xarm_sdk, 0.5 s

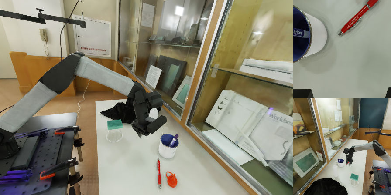R 505 -54 114, 26 -17 -95, -92 -34 -19, 27. Camera 283 -463 527, 43 80 -41, 90 -42 13
arm.set_servo_cartesian([505.3, -53.5, 113.5, -168.4, -13.9, -72.6])
arm.set_gripper_position(313)

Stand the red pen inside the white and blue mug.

arm.set_servo_cartesian([517.4, -125.5, 102.6, -168.2, -8.3, -98.2])
arm.set_gripper_position(318)
